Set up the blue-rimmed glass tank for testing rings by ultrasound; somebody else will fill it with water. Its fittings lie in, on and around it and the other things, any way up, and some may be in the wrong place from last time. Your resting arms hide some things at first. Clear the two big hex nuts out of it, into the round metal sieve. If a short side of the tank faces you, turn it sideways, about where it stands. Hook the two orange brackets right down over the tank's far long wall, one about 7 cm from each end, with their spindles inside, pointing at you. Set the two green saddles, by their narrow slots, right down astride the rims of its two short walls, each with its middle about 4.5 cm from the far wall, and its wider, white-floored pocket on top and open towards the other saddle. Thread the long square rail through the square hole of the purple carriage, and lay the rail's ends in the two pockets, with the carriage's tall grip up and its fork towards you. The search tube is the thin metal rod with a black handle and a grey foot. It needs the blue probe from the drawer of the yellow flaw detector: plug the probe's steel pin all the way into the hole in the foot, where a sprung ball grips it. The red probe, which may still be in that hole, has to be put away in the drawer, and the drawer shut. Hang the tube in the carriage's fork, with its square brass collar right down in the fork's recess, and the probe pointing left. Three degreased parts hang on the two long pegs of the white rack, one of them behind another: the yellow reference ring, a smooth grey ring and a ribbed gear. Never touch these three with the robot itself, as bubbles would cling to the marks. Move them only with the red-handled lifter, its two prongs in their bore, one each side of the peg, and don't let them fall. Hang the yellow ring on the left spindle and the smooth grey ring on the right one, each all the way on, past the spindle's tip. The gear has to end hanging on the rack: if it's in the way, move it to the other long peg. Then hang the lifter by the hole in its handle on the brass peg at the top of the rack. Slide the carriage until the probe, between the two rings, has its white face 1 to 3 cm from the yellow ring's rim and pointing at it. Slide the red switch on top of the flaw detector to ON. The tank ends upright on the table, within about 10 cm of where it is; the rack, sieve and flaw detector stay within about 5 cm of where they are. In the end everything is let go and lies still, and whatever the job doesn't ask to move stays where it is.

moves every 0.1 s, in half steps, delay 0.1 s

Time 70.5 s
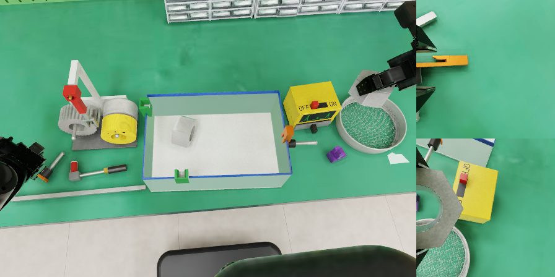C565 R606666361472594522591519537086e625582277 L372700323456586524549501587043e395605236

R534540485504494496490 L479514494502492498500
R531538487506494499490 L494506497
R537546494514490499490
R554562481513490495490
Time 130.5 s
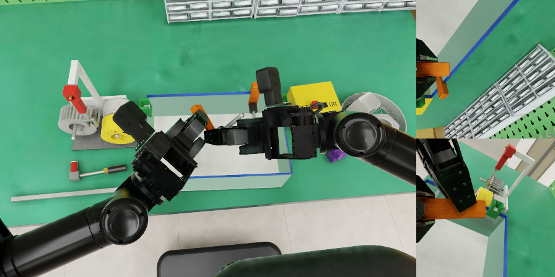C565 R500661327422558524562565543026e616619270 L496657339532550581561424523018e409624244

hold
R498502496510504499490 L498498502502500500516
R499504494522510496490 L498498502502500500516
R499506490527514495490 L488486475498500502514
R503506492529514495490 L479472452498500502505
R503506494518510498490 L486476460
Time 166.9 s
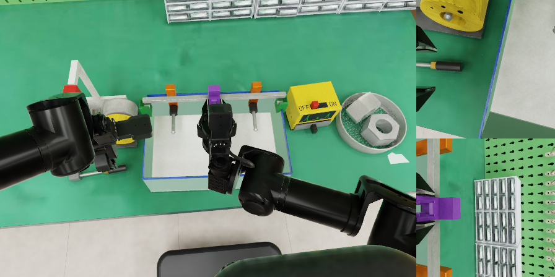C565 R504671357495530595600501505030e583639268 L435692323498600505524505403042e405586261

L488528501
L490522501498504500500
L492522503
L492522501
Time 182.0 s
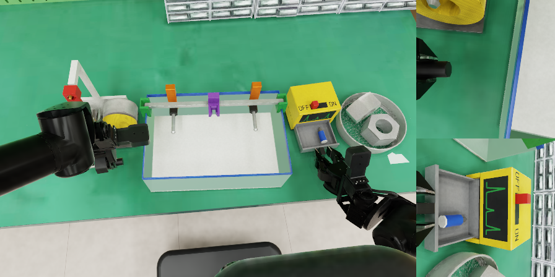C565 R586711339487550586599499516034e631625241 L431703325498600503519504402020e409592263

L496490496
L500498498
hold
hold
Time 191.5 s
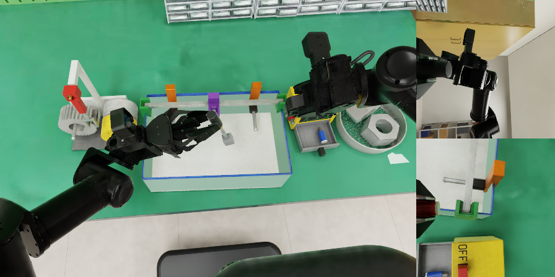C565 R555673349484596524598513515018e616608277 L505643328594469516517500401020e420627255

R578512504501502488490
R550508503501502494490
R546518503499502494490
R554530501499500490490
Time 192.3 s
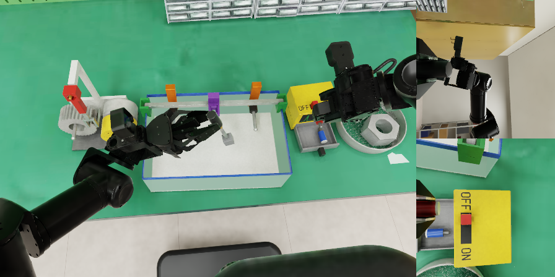C565 R577686351495597525599501514018e619608274 L505643328594469516517500401020e420627255

R512574497
R508572497498500498490
R504550496
R500542498
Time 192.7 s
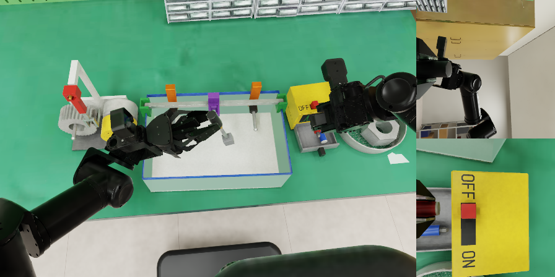C565 R579699351496597524599501514018e617612274 L505643328594469516517500401020e420627255

R500540504
R500540500
R498528500
R500522500
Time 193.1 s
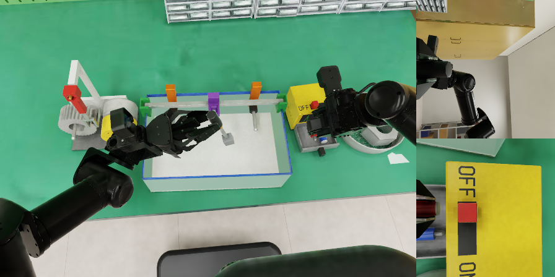C565 R579705352496597525599501514018e614615275 L505643328594469516517500401020e420627255

R500520500
R500520498e490516497
R500516498e492514495
R496514498
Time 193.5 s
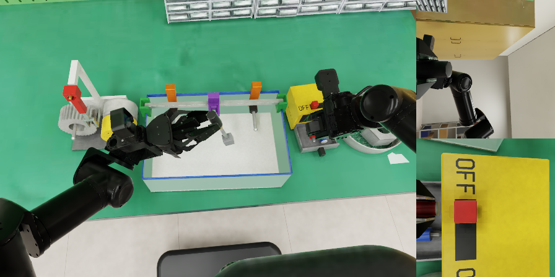C565 R579709352496597525599500514018e612616275 L505643328594469516517500401020e420627255

R500514500
R500516500
R500512498
R500506498
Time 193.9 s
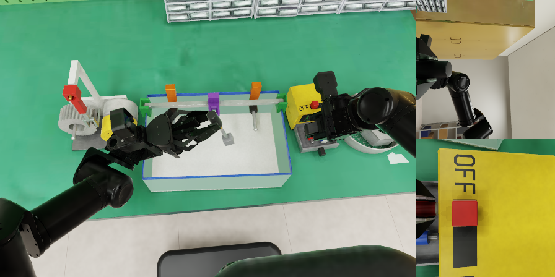C565 R579711352496597525599501514018e611617275 L505643328594469516517500401020e420626254

hold
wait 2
R500502498500500500514 L502502502488494499490
R500502498500500500512 L502504502476488498490
R503476492500500500509 L502508496470486497490
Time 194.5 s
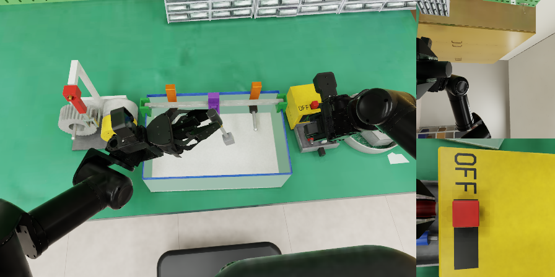C565 R579711352496597524599501514027e613617274 L505643330592470524522492403020e417625253

R504448484 L504508496468486497490
R530442483 L507508495466486497490
R548454481 L505506494468486497490
R542476486502500498500 L505504492480492498490
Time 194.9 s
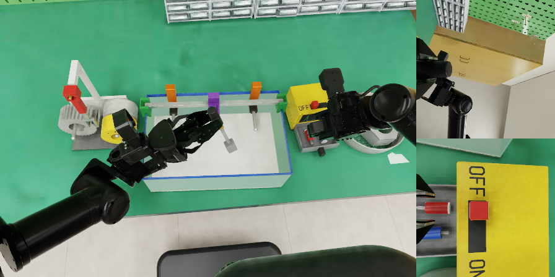C565 R583702348495597524599501514028e618614272 L506645331588475541533469411020e411623249

R535490490 L505506492480492498490
R535498488 L502508498474488497490
R537498492500500498500 L503506494480492498490
R519500496 L505506494478490498490
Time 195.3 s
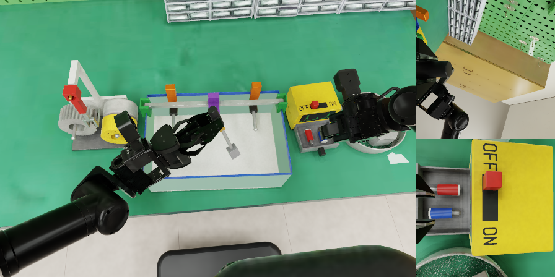C565 R589701346496597525599500515028e623612268 L506645331584481550538456419020e408621246

R504500498 L504508498470484497490
L507506495466484497490
L507506493466486497490
L507504495468486497490e490500483
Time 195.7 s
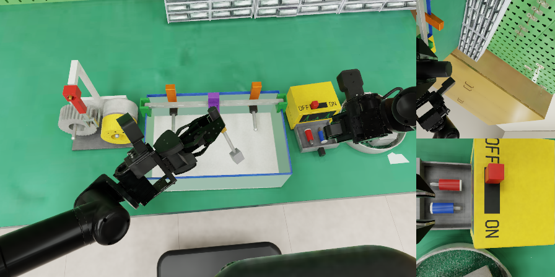C565 R590701346496597525599500515028e624612268 L507647331576493564547437438020e405619244

L506502497468486497490e493502485
L504502498468484495490
L504502498468484497490
L506504497468484497490
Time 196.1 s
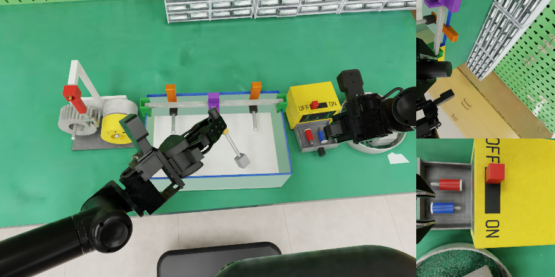C565 R590701346496597525599500515028e624612268 L507649332568509573552424462020e404619242

L506500499468484495490
L508498499468484495490
L510496499470484495490
L510496499470486495490
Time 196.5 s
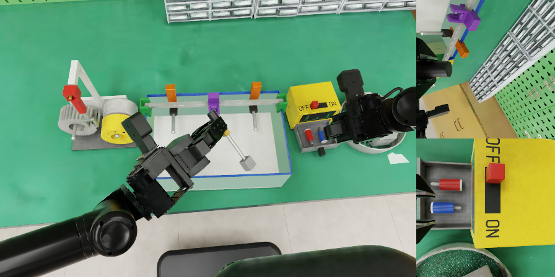C565 R590701346496597525599500515028e624612268 L507651332558527577553416489020e405619243

L510498499468486497490
L508496501470484497490
L510494501470484495490e521518514
L510498501468484495490
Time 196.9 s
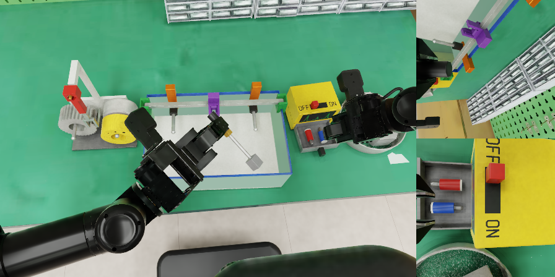C565 R590701346496597525599500515028e624612268 L508653332549545575552416516020e408620247

L510498501468484495490
L510498501470484495490
L510496503472484495490
L508498501476486496490
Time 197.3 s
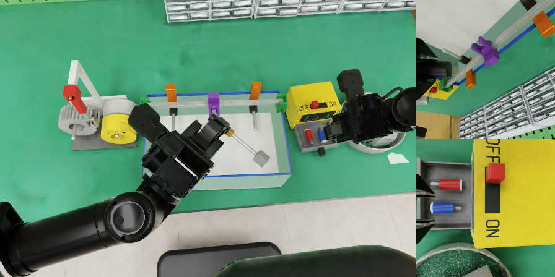C565 R590701346496597525599500515028e624612268 L509654331541561567546422542020e412622251

L506498503480488496490
L504498502490494499490
L504494504
hold
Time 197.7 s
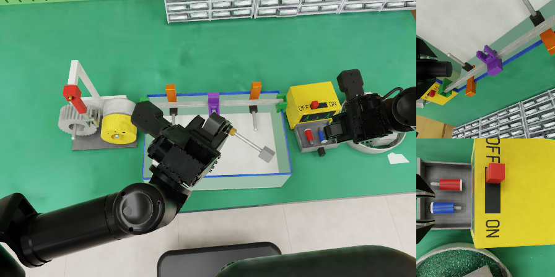C565 R590701346496597525599500515028e624612268 L509654332539566564543425551020e416623253

hold
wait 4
R499524506
R497548510
R493548507
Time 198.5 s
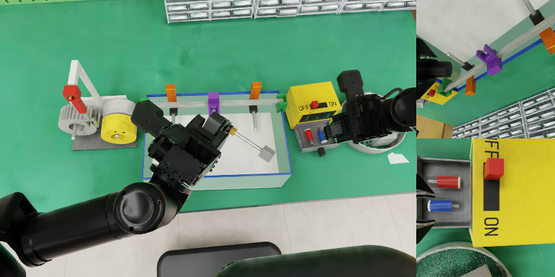C565 R590705347496597526599500515028e622613269 L509654332539566564543425551020e416623254

R493536505
R495530508
R495530508
R495518506
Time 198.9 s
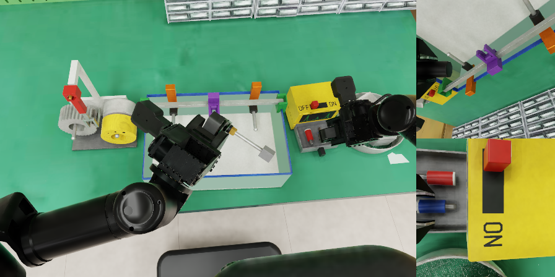C565 R590712349496597525599500515028e619616270 L509654332539566564543425551020e416623254

R496506504
R496500504500500500472
R496498504500498500472
R498498504500498500484
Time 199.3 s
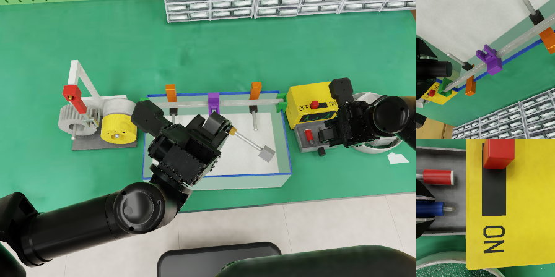C565 R590713348496597525599500515017e618616271 L509654332539566564543425551020e416623254

R498498504502500500484
R498500502500500500484
R493478493
R491460491
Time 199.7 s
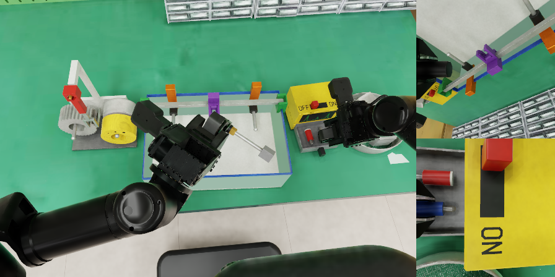C565 R589711348496597524599500516017e618616271 L509654332539566564543425551020e416623254

R494456495
R499470494
R498474496
R499478494
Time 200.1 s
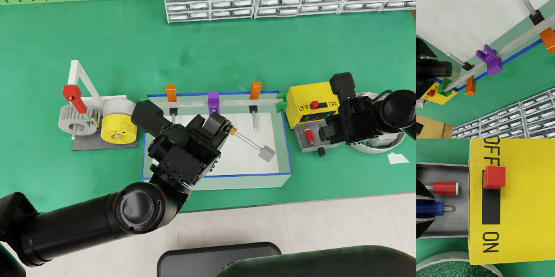C565 R587704347496597525599500516017e621614270 L509654332539566564543425551020e416623254

R500482496
R500484496
R500486496
R498486496
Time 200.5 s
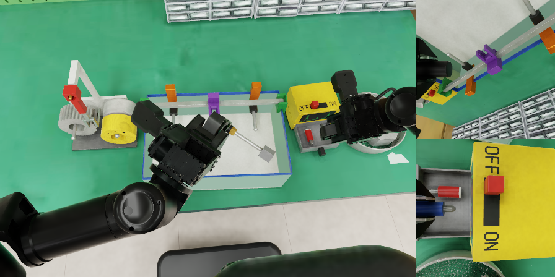C565 R586701346496597525599500516017e622613269 L509654332539566564543425551020e416623254

R498486496
R500488498
R502494498
R504498500
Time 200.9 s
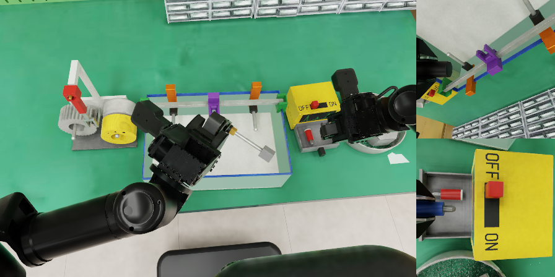C565 R586699345496597525599500516017e623612268 L509654332539566564543425551020e416623254

hold
hold
R488488477509500509490
R473476453516500518490
R483488450509498513490
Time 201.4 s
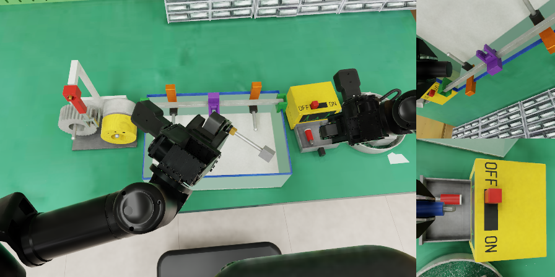C565 R583695342490594532599506516017e628611263 L509654332539566564543425551020e416623254

R481490450507498513490
R469478447514498520490
R472480439514496520490
R476482435512498517490
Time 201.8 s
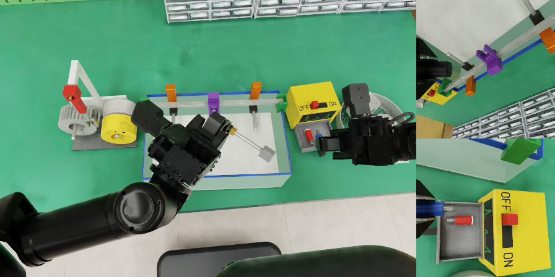C565 R577691333477589540597517518017e637607251 L509654332539566564543425551020e416623254

R472478435514498518490
R472482435514496518490
R470484435512498517490
R469482432512498519490
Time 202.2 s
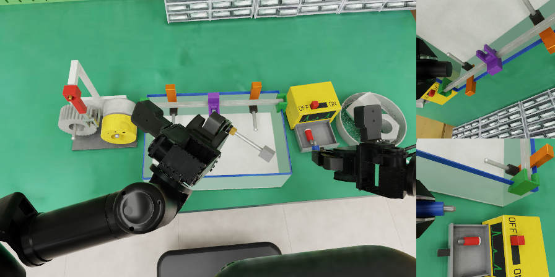C565 R570685322465579550594528522017e644599241 L509654332539566564543425551020e416623254

R470484435512496519490
R470486437514498520490
R462484436516498522490
R469492445510496517490
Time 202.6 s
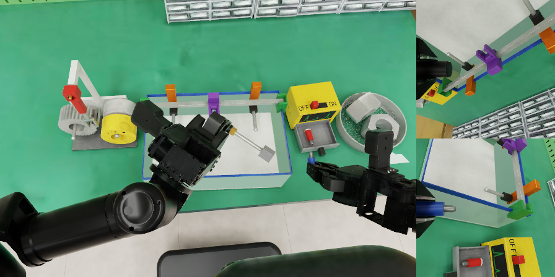C565 R562679312452565559588539528018e646594236 L509654332539566564543425551020e416623254

R467492450512496519490
R456482453519498526490
R447488450519498530490
R444492458519498530490
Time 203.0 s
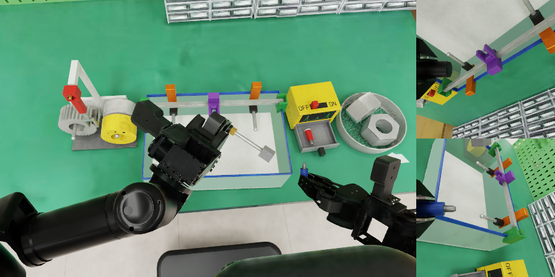C565 R554675304441546566579549536018e646598233 L509654332539566564543425551020e416623254

R447498472519498530490
R444500480519496530490
R444502492521498530490
R444502500521498530490e453598469
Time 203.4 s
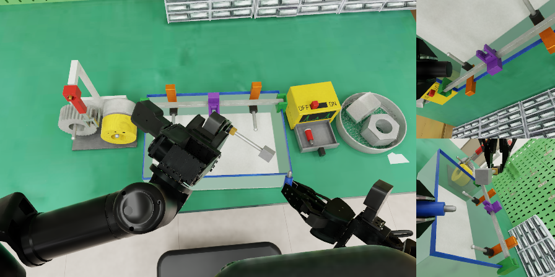C565 R543672300432521570566558547018e640613229 L509654332539566564543425551020e416623254

R441504504521498530490e443598470
R447502509523500530490
R443502508523498530490
R445502508521500528490
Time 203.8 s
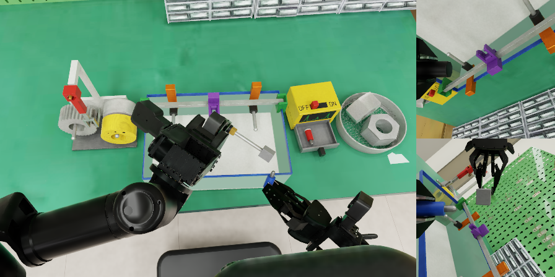C565 R531672301428493569551562560018e629631225 L509654332539566564543425551020e416623254

R465502509512500517490
R473494511511500515490
R478486514512500517490
R481488510509500513490
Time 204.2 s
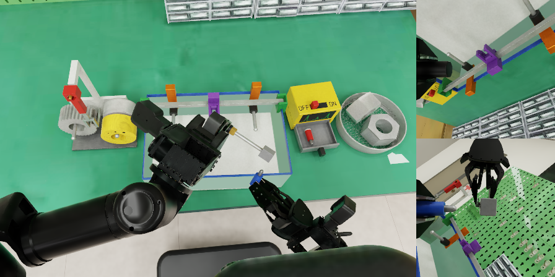C565 R525671303430477567542562566018e620640225 L509654332539566564543425551020e416623254

R500478518504500504490
R515462528
R514470520
R505490507e500500496
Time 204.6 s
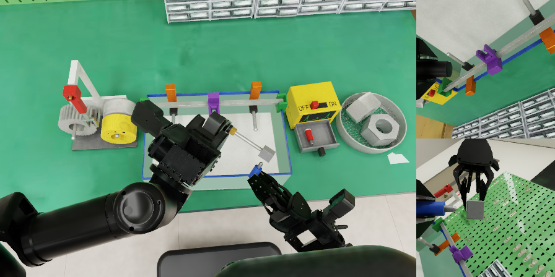C565 R526666307430474567541562567018e619641226 L509654332539566564543425551020e416623254

Re495504493
hold
hold
hold
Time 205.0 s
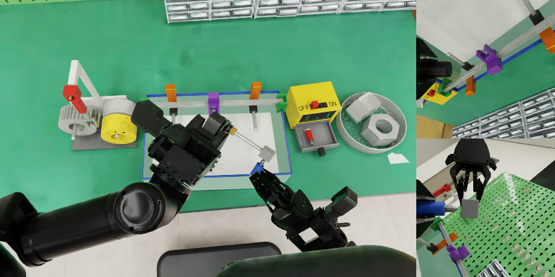C565 R526666307430474567541562567018e619640225 L509654332539566564543425551020e416623254

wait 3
R500498500500500502490
R502496500498502504490
R502496502
R502496502496500504490
R504496504
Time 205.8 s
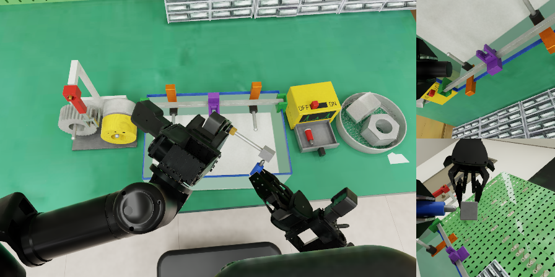C565 R526665307431474568540564565018e619640225 L509654332539566564543425551020e416623254

R506494505
R507494507
R507492507
R507492509
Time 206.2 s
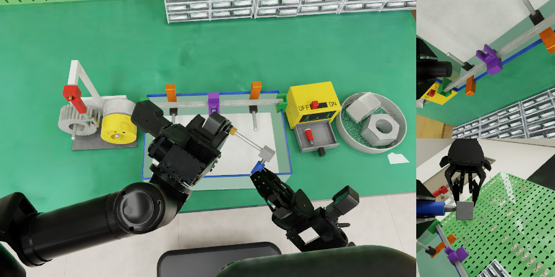C565 R527663307431474568539565565018e620639225 L509654332539566564543425551020e416623254

R507492509
R507490511
R507490511
R509488511
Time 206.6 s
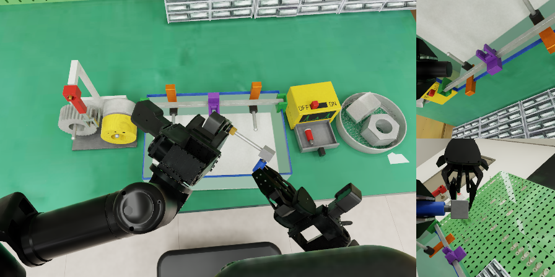C565 R527662308431474568539565565018e621638226 L509654332539566564543425551020e416623254

R507490509
R505492509
R503496506
R504498504
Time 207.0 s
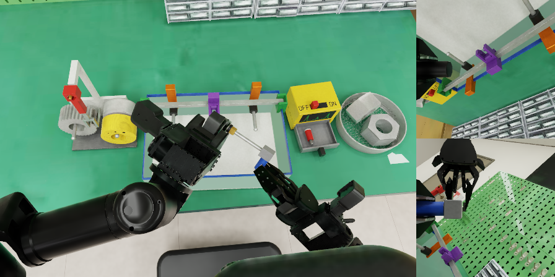C565 R528661309431474568540565565018e622638226 L509654332539566564543425551020e416623254

R502498504
R502498504
R502498504
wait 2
R502500502500502500520
R502500502500502500520
R500500500500500500516
R498502496
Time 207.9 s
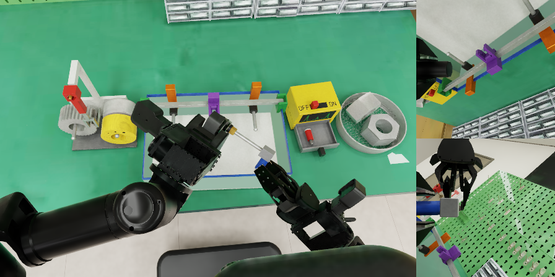C565 R529661310432474568540565565036e623637226 L509654332539566564543425551020e416623254

hold
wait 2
R520510478
R542518458
R538520464
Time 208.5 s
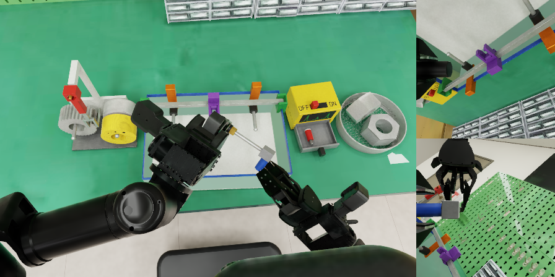C565 R533662306432473568540564566036e625635225 L509654332539566564543425551020e416623254

R542516486489504487470
R554510501485508474470
R559508510485508468481 L498504504507500509490
R555508518483506468500 L497506508514502520490
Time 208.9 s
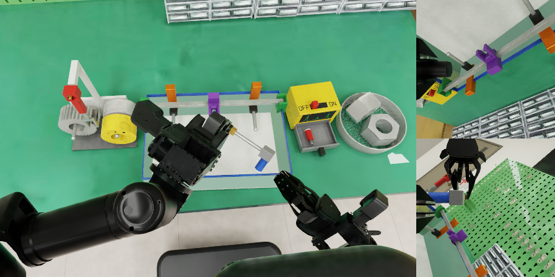C565 R542665305433491573553564557003e633626224 L509654332537566566545425549020e416623254

R552516523483506466500 L499510510519502526490
R552524525485508466500 L499508514523502528490
R552530525485508468500 L499512510521504530490
R550534525483506468500 L499512512521502530490
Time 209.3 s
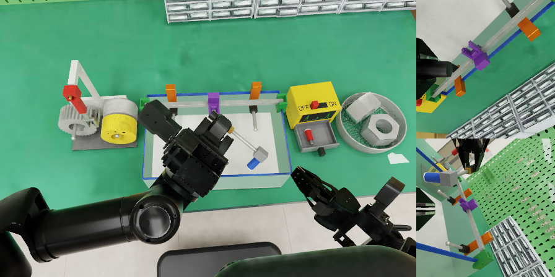C565 R553672310438517576570556545003e641613228 L508655335525561575560429537020e419623257

R552538527483508466500 L499512512521502528490
R551540529485508468500 L499512512521502528490
R530522519492504483500 L497508508512502517490
R530522519494504481500 L499508508512502517490
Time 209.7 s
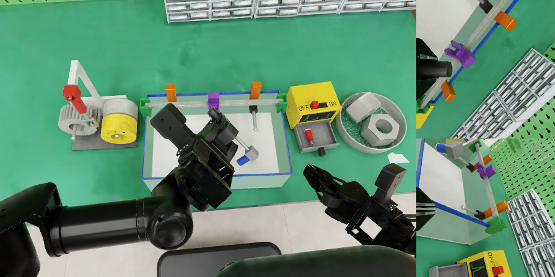C565 R562679314446537576582545536003e644606230 L508658336516554583572437528020e422623260

R542540522487508473500 L497504514521502526490
R532524519492506481500 L499506508512502519490
R532522521492504481500 L499508508512502517490e510510499
R544542523485506472500 L497504514522502524490e514514499
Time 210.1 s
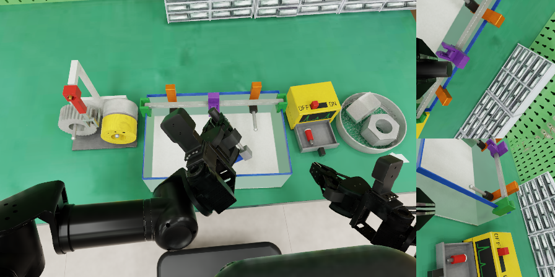C565 R569688316457552574590534529003e644605232 L507658339509545589582446519020e425624261

R532522523494506481500 L497510506512500517490
R532520523494506481500 L497510506512500517490
R542540522487508473500 L499506512520502524490
R530522523492506481500 L499508508512502519490
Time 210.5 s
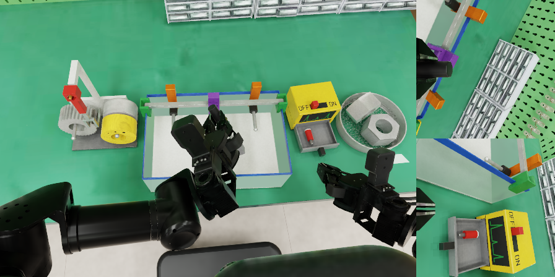C565 R578696320471565570596518522003e644605234 L506659340504534594589457512020e427625262

R526522525492504483500 L497506508512500519490
R542538524487508475500 L497502512520502524490
R528522523494506483500 L499506510512502517490
R518514522495504487500 L497508510514500520490e511514493
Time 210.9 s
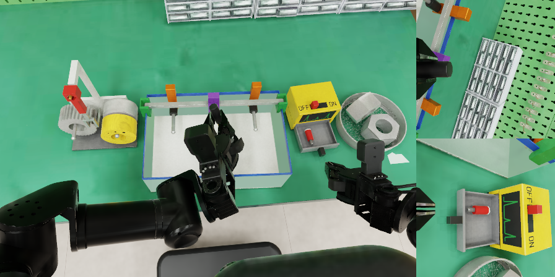C565 R584702324483573566598506518003e642608237 L506661342500526597595468508020e429626262

R526524517492504483500 L499502512521502526490e515520491
R515512516497504492500 L495510508511500515490
R503500510e496512498 L495506510512498517490
R500498504 L499502514521500526490
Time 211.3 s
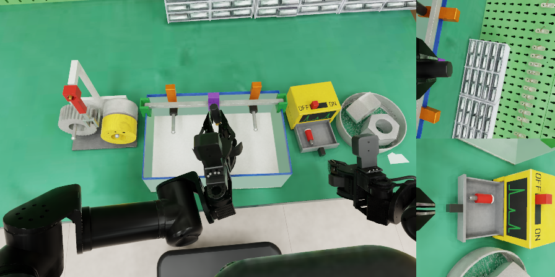C565 R588705326490576564599500516003e641610238 L505661344498514599598482505020e432629261

L498512516521502528490
L494514518520502524490e515518491
L496512518511500515490e511520487
L494516516
